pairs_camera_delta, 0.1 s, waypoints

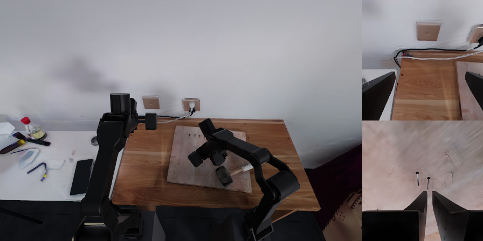R 101 160 891, -22 39 89, -76 51 -41, 6. L -180 -9 732, 2 -17 99, 100 1 -1, 86. Camera 838, 0 -63 -77

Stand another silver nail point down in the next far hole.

R: position x=+1 y=+3 z=+5 rotation rx=-0.1 ry=+0.5 rz=+0.0 grip=+1 | L: position x=+0 y=+0 z=+0 rotation rx=+0.1 ry=+0.0 rz=-0.1
